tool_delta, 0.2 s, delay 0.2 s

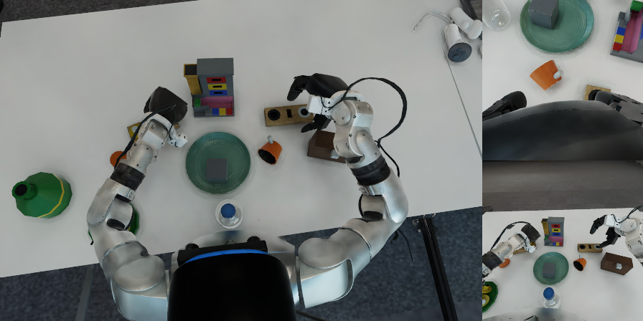R 129 565 285, -55 82 -18, -31 0 95, 71, tips -28 40 122, -28 126 123, -53 48 55. L -204 669 327, -32 94 15, 62 8 78, 17, tips 23 69 120, 27 102 117, 58 47 55. Camera 725, 0 96 29, 100 0 0

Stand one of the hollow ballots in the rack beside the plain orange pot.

R500500500500500500507t500500500i500500500 L501496511491468500490t500500500i500501500
